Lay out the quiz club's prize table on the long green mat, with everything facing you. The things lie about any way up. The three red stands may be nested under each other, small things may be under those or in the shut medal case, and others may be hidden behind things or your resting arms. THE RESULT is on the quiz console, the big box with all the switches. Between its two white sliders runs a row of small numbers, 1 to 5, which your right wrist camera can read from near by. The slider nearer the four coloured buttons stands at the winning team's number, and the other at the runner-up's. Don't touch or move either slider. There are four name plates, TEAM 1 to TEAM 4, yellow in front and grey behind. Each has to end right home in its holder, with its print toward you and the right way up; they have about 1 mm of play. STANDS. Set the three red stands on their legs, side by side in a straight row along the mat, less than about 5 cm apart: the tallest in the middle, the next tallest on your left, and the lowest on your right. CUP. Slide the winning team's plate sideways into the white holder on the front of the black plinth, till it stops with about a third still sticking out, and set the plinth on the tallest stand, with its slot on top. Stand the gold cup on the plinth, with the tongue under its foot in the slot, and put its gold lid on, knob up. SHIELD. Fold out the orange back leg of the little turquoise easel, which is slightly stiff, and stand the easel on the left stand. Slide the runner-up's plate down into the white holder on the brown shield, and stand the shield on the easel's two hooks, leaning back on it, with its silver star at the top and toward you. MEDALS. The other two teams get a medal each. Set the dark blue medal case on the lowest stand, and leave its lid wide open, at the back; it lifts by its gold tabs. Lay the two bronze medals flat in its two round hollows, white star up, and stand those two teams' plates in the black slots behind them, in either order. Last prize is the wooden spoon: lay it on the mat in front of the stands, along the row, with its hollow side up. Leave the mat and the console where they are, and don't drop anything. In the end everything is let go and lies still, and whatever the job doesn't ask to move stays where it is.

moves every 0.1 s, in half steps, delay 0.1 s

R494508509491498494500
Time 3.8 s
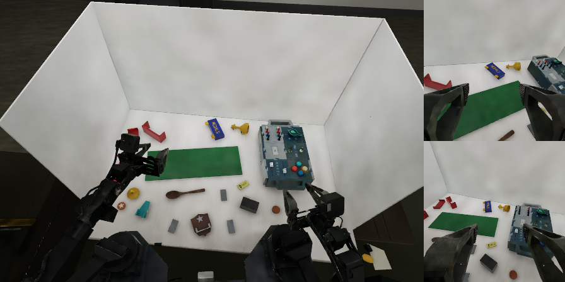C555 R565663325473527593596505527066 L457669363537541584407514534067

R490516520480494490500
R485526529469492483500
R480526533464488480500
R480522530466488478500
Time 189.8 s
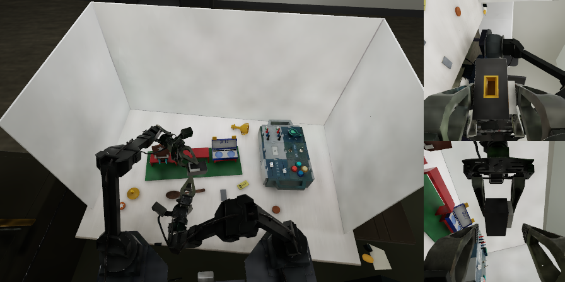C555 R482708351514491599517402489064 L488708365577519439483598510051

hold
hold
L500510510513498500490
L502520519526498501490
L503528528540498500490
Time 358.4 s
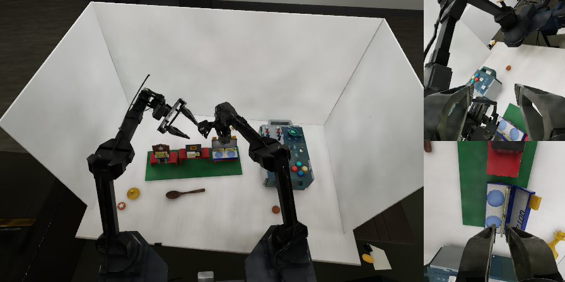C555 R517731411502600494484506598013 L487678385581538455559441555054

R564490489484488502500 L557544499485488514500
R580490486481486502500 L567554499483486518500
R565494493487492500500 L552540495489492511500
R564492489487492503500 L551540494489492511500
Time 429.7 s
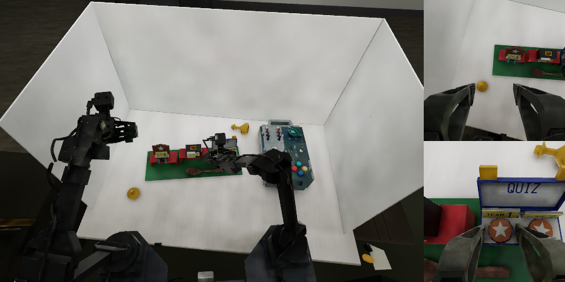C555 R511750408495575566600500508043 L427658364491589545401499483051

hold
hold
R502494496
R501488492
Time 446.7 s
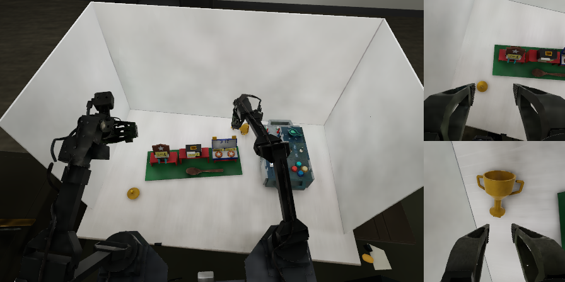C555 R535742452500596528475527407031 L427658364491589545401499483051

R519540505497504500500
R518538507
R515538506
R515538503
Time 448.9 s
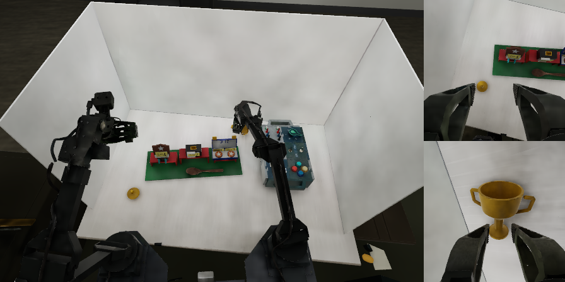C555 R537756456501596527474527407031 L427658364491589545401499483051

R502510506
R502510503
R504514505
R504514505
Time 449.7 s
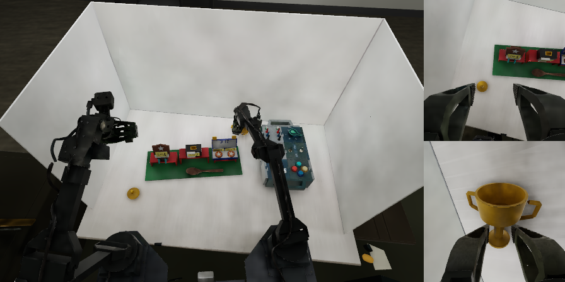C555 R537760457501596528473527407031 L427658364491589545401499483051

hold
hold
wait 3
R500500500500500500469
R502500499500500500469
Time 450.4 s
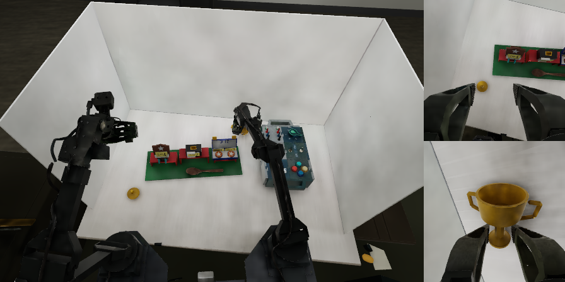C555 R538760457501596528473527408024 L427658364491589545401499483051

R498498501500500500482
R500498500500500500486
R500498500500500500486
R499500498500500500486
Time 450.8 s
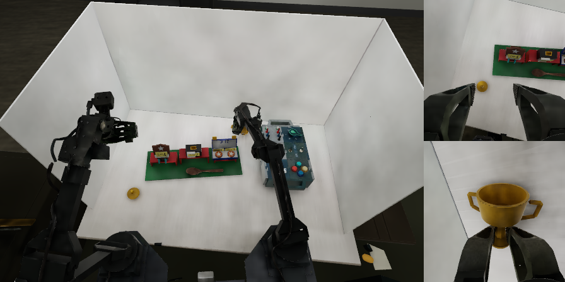C555 R538760457501596528473527408014 L427658364491589545401499483051

R496490498
R499480498
R497464500
R494450499
R495448506
R493456510
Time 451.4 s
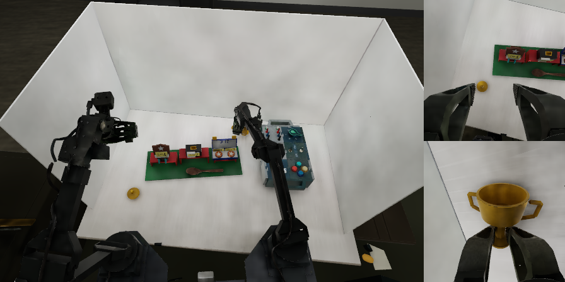C555 R538759456502597525473525407014 L427658364491589545401499483051

R494462509
R492464509
R493466508
R493470508
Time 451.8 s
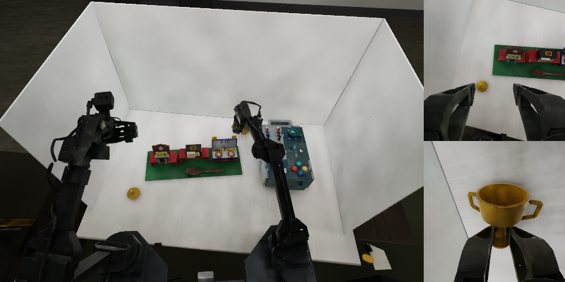C555 R538757456502597526472525407014 L427658364491589545401499483051

R498476507
R497488502
R496494501
R498494501
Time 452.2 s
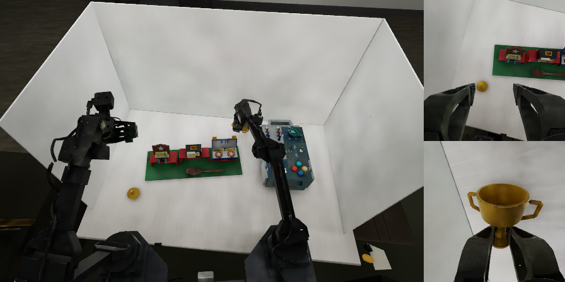C555 R538754457502596527472527408014 L427658364491589545401499483051

hold
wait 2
R499504498
R487476500501494502490
R477450500504488502490
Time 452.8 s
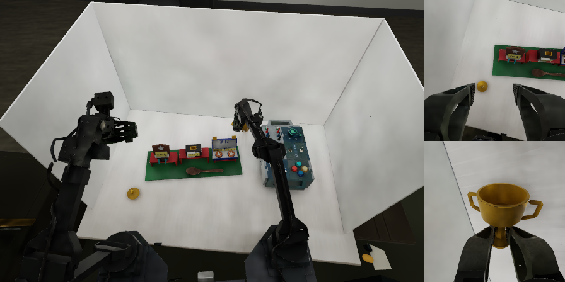C555 R538753457501596528473527408014 L427658364491589545401499483051

R453446501508476504490
R433462498511466504490
R421480492511460504490
R417484493514460505490
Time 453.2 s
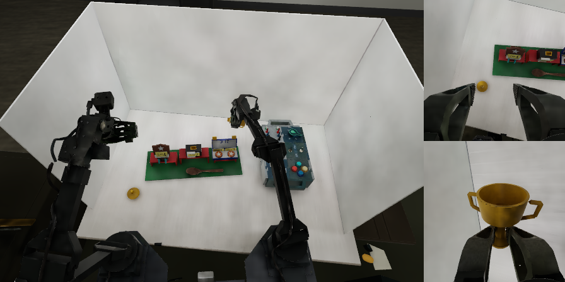C555 R530745458495594533487532406014 L427658364491589545401499483051

R418482492515460506490
R420484491516462505490
R426482489518462504490
R425482487518462504490
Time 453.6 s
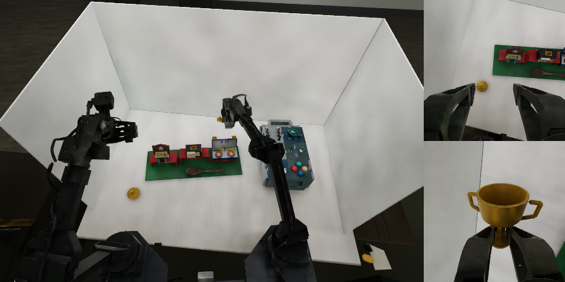C555 R516741456483590539510541409014 L427658364491589545401499483051

R423482486521464504490
R424478483521464504490
R425480482522466503490
R426480479524466502490
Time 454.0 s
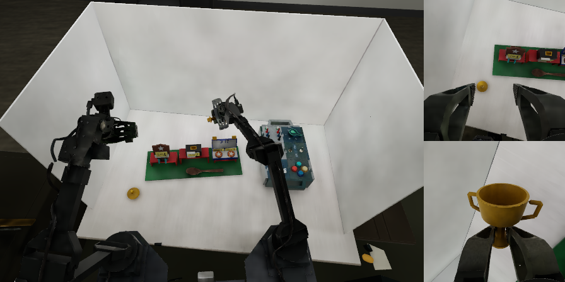C555 R503737454472585545530552420014 L427658364491589545401499483051

R428478475526466501490
R429476474526466501490
R431474472527468499490
R435476471530470500490
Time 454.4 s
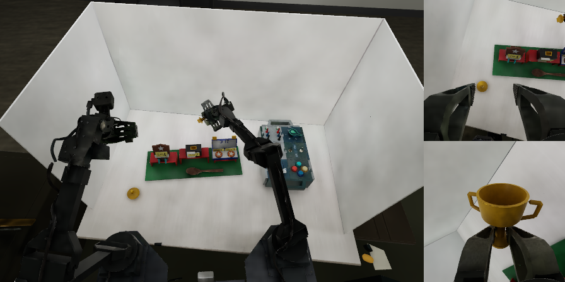C555 R490732450461577551546564438014 L427658364491589545401499483051

R440474471532472498490
R444474470532474498490
R447472467532476496490
R449474463532478493490
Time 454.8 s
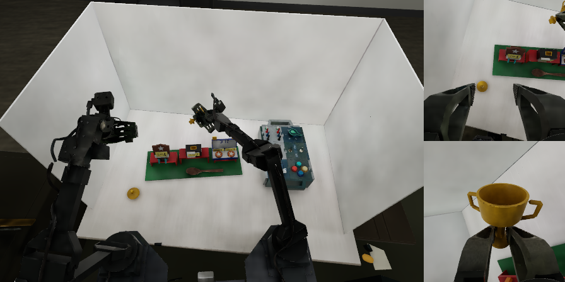C555 R479727445453567557557573462014 L427658364491589545401499483051

R455474461534480492490
R458474462535480490490
R468476462537482489490
R472478461536486488490
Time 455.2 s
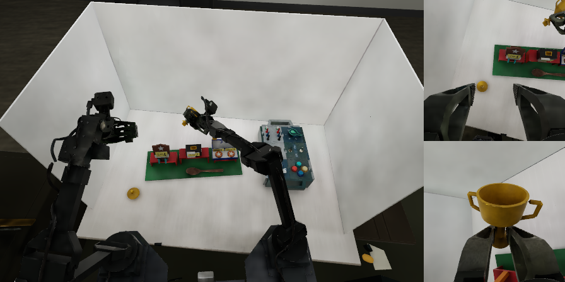C555 R471721438448557564566574488014 L427658364491589545401499483051

R481478462537490486490
R485482461535490483490
R491482459537490479490
R498488458536494478490
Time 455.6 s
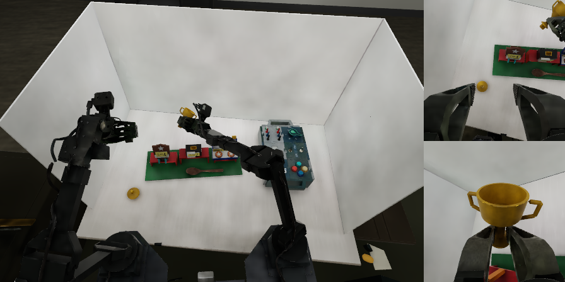C555 R467715431447546571573568511014 L427658364491589545401499483051

R506494458533498477490
R510494460533500477490
R514498459533500474490
R522502460532502473490
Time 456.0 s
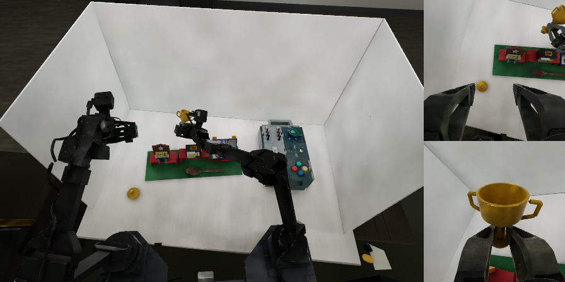C555 R467711424450536579581552527014 L427658364491589545401499483051

R527506459530504470490
R531508461528506468490
R534516459526506468490
R539520462526508468490
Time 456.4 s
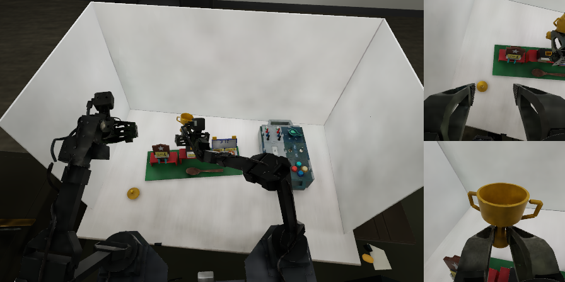C555 R471709417457528586589529535014 L427658364491589545401499483051

R541534461524508466490
R542548463522510466490
R529544475515506476490
R517554487506504488490
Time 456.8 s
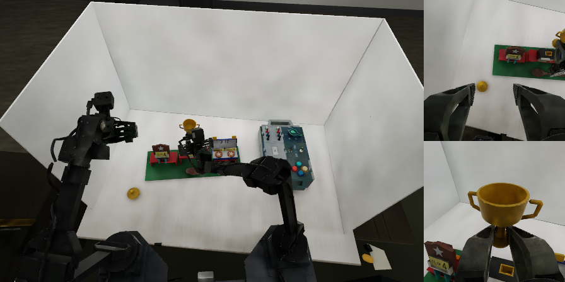C555 R477710411465521591594507534014 L427658364491589545401499483051

R512570493500502493490
R508578491497500492490
R508578491496500491490
R508570494497500492490
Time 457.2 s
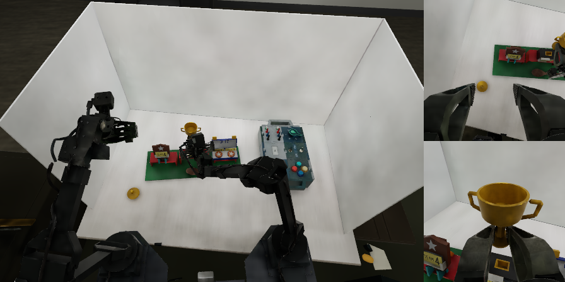C555 R478714410467519592594504533014 L427658364491589545401499483051

R507564492497500492490
R507562492495500494490
R507562492495500494490
R507560492495500494490
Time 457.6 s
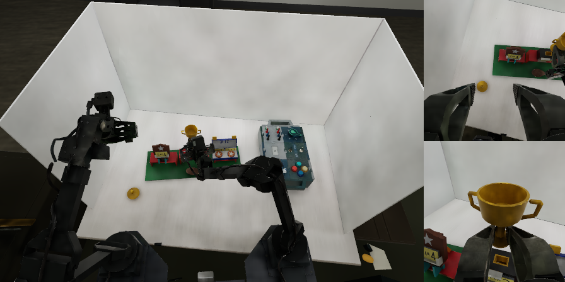C555 R478718409467518593594503533014 L427658364491589545401499483051

R507558492496500495490
R507554492495500494490
R507550492495500494490
R507544492495500494490
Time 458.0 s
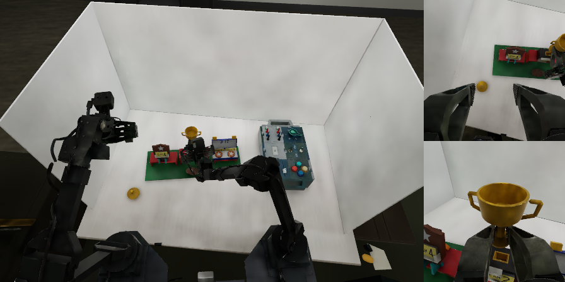C555 R478720409467518593594502533014 L427658364491589545401499483051

R506544491494500495490
R507546492494500495490
R507544492495500494490
R505534494
R503518498
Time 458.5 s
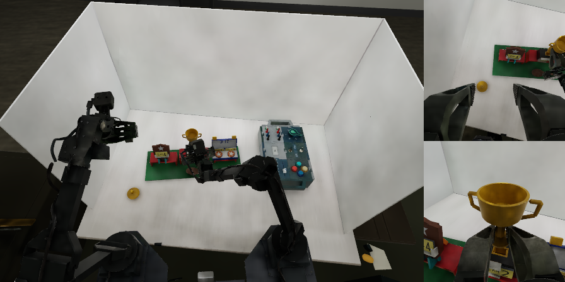C555 R479724409467520592594501533014 L427658364491589545401499483051

R502508499
hold
hold
hold
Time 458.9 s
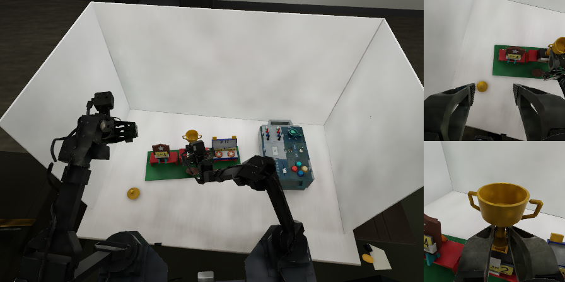C555 R479725408467521592594501533014 L427658364491589545401499483051

R502506499
R502506499
R502506499
R504504499
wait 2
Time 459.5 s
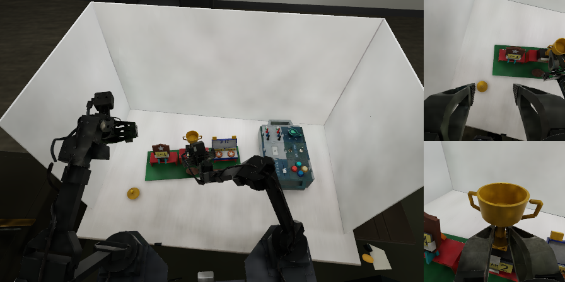C555 R480726408467521592594500533014 L427658364491589545401499483051

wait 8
R498500501
R498504501
R498506501
R500508503
R498508501
R500508503
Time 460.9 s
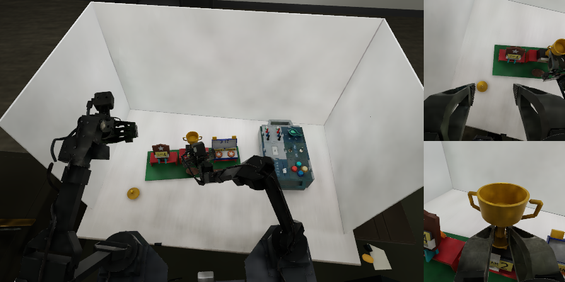C555 R480728408467521592594500533014 L427658364491589545401499483051

R500508503
R500510503
R498510504
R498514504
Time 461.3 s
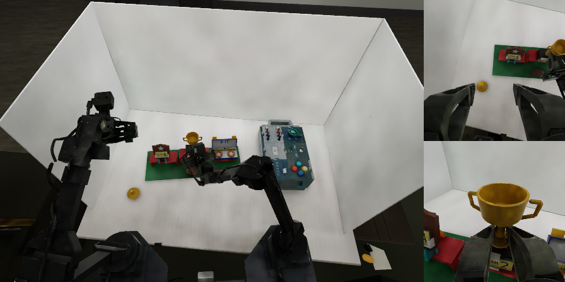C555 R480728408467520592594500534014 L427658364491589545401499483051

R498516504
R498514504
R496504505
R496498505
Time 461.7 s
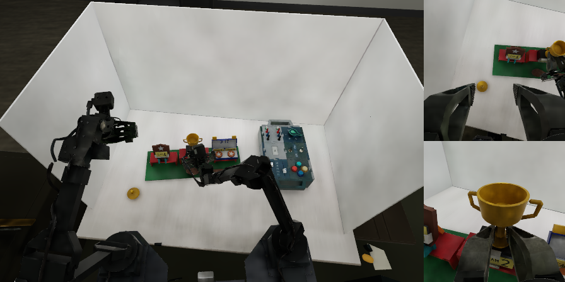C555 R480731408467521592594500534014 L427658364491589545401499483051

R496498505
R495498504
R498498504
R498498504
R498498504
hold
